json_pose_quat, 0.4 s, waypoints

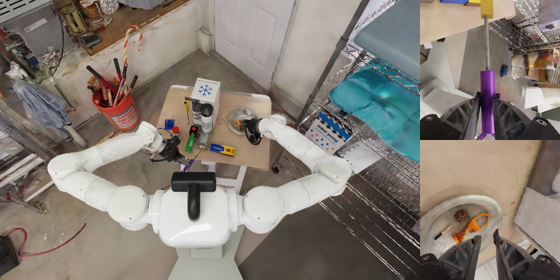R 505 -212 89, 49 43 -76, 6 86 51, 13. L 258 67 128, -28 -70 -65, -41 -53 74, 16. Camera -152 -43 1199, 45 0 -89, 2 -100 0
{"right": {"position": [0.505, -0.212, 0.089], "rotation": [0.235, 0.094, 0.934, 0.252], "gripper": 0.013}, "left": {"position": [0.258, 0.067, 0.128], "rotation": [0.415, 0.873, -0.253, -0.041], "gripper": 0.016}}

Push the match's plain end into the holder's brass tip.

{"right": {"position": [0.464, -0.153, 0.095], "rotation": [0.249, -0.231, 0.934, 0.108]}, "left": {"gripper": 0.000}}
